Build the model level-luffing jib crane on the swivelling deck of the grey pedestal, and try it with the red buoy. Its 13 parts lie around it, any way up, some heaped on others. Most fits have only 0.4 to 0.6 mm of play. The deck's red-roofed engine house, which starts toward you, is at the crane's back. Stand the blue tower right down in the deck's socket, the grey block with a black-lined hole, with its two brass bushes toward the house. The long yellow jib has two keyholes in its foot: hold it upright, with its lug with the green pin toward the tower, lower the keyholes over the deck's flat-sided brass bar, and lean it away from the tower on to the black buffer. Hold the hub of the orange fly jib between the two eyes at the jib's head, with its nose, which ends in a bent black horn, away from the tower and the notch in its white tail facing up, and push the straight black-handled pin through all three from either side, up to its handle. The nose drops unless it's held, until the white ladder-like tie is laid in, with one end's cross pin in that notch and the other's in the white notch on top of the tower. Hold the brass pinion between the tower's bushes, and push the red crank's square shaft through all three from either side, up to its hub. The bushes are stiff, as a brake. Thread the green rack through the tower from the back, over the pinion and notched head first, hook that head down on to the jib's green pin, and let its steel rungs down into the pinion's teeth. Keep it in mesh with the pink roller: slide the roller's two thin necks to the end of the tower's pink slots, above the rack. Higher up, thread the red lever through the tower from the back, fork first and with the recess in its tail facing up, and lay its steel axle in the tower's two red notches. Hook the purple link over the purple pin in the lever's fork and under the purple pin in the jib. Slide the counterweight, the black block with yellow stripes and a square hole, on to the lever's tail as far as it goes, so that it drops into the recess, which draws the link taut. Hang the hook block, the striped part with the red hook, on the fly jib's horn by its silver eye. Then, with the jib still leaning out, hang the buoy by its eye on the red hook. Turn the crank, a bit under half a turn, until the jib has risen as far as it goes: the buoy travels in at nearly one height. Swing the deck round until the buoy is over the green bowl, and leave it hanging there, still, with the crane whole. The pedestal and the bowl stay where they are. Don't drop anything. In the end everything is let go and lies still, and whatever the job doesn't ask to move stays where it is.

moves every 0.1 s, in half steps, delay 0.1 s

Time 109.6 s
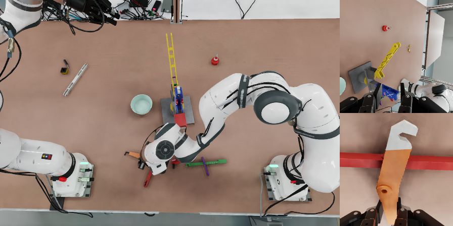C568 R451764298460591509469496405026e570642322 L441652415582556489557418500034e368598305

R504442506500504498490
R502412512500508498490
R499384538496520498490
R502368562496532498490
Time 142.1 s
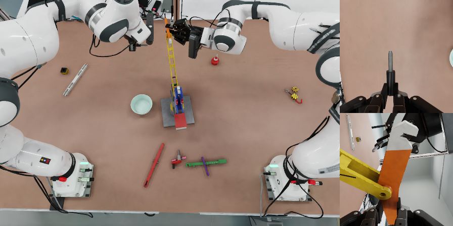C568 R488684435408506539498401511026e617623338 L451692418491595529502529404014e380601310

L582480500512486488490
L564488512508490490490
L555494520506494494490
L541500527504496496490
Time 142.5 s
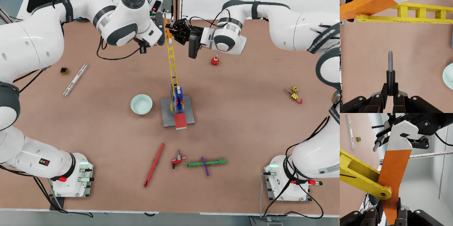C568 R488684435408506539498401511026e617623338 L461689413494595532510533406014e382601309

L531504529
L523506527
L519506523
L517504522
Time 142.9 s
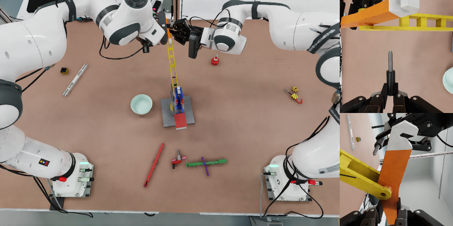C568 R488684435408506539498401511026e617623338 L464689414495594532510533406014e383602310

L515502522
L515502518
L510502514
L506502508
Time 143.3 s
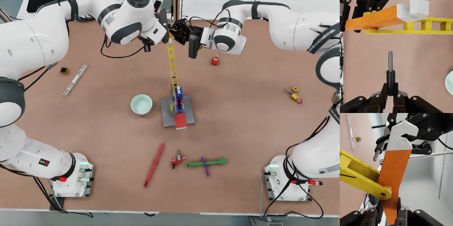C568 R488684435408506539498401511026e617623338 L465689416495594533511534407014e384602312

hold
hold
L498498496
L496496496
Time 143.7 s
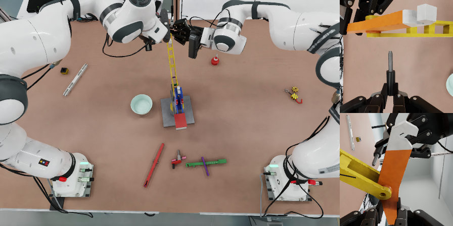C568 R488684435408506539498401511026e617623338 L466689417495594533512534407014e384603314

L496498496
L496498496
L496498496
L496498496
L496498496
L496498496
L496498496
L496498496
L496498496
L496498496
L496500496
L496502498
L496504498
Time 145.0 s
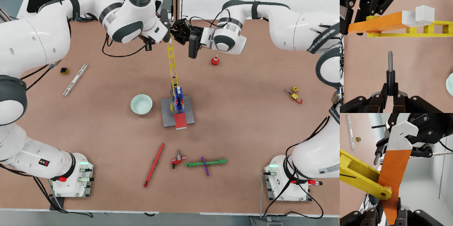C568 R488684435408506539498401511026e617623338 L466689417495594533512534407014e384603313

hold
hold
hold
hold
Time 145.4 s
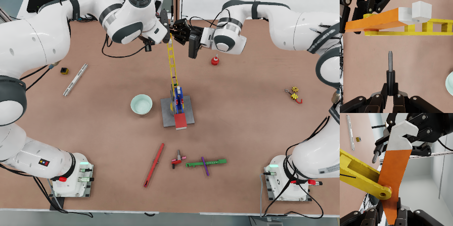C568 R488684435408506539498401511026e617623338 L466689416495594533511534407014e384603313

hold
L502498504
L502496506
R500502500 L506490514
L511482522
L515476530500500502490
R500502500500498498490 L517474536
L515482532
L521492527
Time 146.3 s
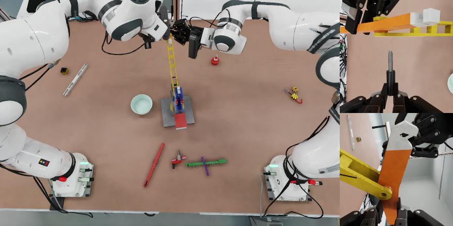C568 R488684435408506539498401511026e617623338 L466685418495594535512535407014e384603313

L523502525
L525508521
L527508519
L528508515
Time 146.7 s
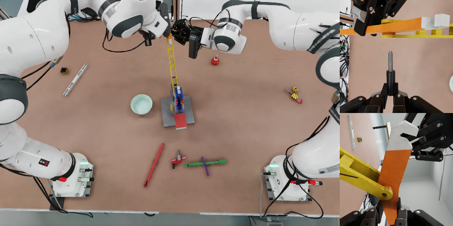C568 R488685435408507538497401510026e617623338 L466684420495594535513535407014e384603314

L528508513
L528508513
L526508513
L526508513
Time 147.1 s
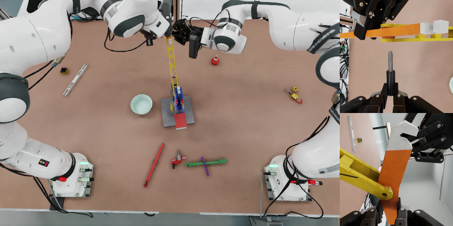C568 R488685435408507538497401511026e617623338 L468684420495594535512535407014e385604315

L526508513
L526508515
L524508515
L522508513
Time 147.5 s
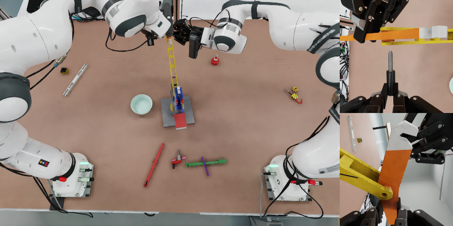C568 R488685435408507538497401511026e617623338 L469684420495594535511535407014e386604316

L520508513
L520508513
L518506513
L516502512
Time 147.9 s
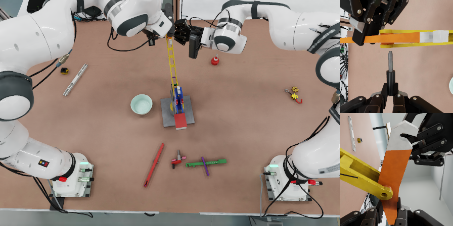C568 R488685435408507538497401511026e617623338 L470685421494594534511534407014e387605317

L510498508
L504494504
R498498500 L504492500
R496496498 L502492498
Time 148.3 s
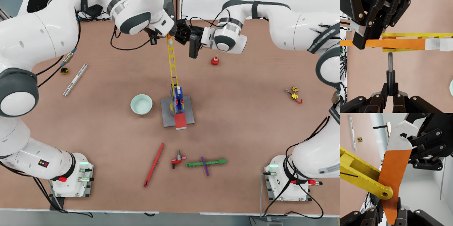C568 R488685435408507538497401511026e617623338 L472686422493594533511533406014e388607320

R496496498 L502494496
R496496498 L502494496
R496498498 L502496496
R496498498 L502496496
R496498498 L502496496
R496498498 L502496496
R496498496 L502496496
R496498496 L502496496
R496498496 L502498496
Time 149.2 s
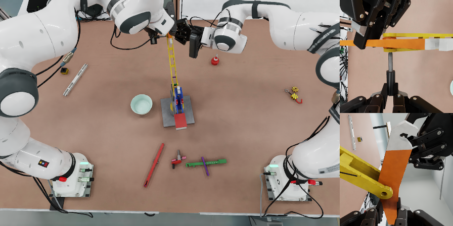C568 R488685435408507538497401511026e617623338 L472685422493594533511534407014e388607320

R496498496 L502500496
R496498496 L502500496
R496498496 L502500496
R496498496
L494504500
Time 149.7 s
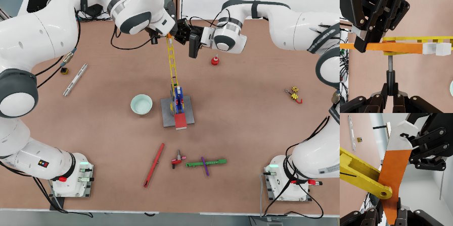C568 R488684435408507538497401511026e617623338 L473684422494594534511534407014e388606319

L494506500
R504502502 L492506500
R504502502 L492506500
R504502502 L492506500
R504502502 L490506500
R504502502 L484504498
R504502502 L480504499
R504502502 L478500495
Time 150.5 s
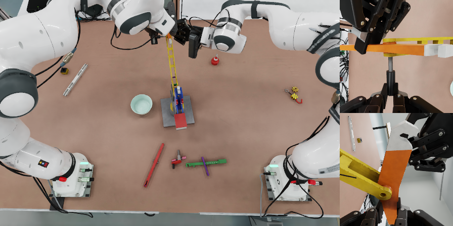C568 R487684435408507538497401511026e617623338 L472685422494594534511534407014e388606319

L476498493
L480496495
L486496494
L492496494
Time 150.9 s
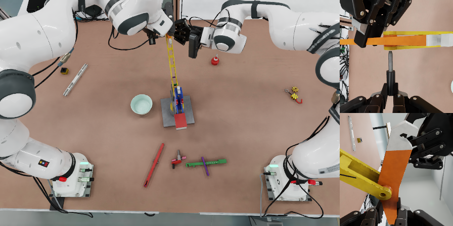C568 R487684435408507538497401511026e617623338 L470685422493594534511535407014e387606318

L496496494
L496498494
L496498494
L496498494
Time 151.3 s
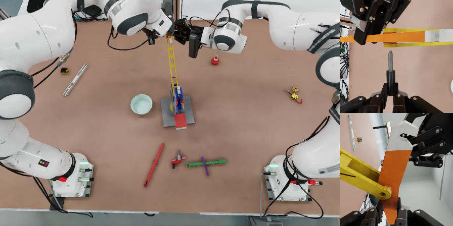C568 R488684435408507538497401511026e617623338 L470685422493594534512535407014e387605318

L496498496
hold
hold
hold
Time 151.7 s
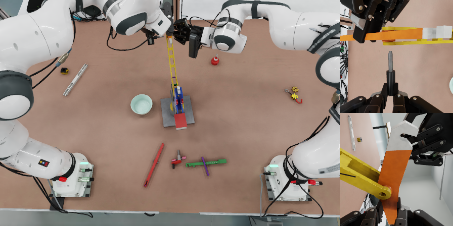C568 R488684435408507538497401511026e617623338 L469684421494594533511534407014e386605317

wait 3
L502500502
L504502502
L504502502
L506502502
L508502504
L512502504
L514502504
L516502504
L518502503
L520502505
L522502505
L524502505
L524504507
L524504507
